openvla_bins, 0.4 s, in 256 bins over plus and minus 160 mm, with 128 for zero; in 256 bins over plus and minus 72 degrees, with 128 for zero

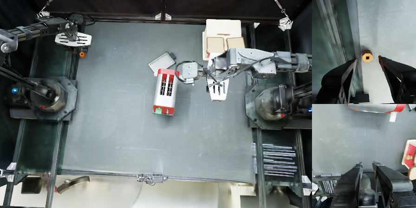R 186 -57 818, -8 26 96, 5 -96 26, 17. L -350 -240 1105, 1 24 97, 100 8 -3, 41. Camera 1035, -1 -26 -97

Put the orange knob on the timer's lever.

128 128 128 128 128 128 68 128 128 128 128 128 129 176
